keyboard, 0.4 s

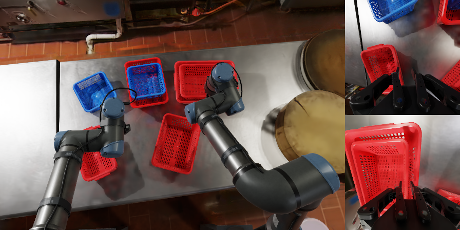R 218 1149 520, -1 99 15, 4 15 -99, 27. L -214 1121 302, -16 99 -5, 97 17 19, 38. Camera 1255, 4 94 34, 100 -4 0

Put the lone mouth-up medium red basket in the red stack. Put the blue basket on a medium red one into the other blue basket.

R> a10 r23 s51 q13 z15 L> d42 r25 w59 e29 l3 z4
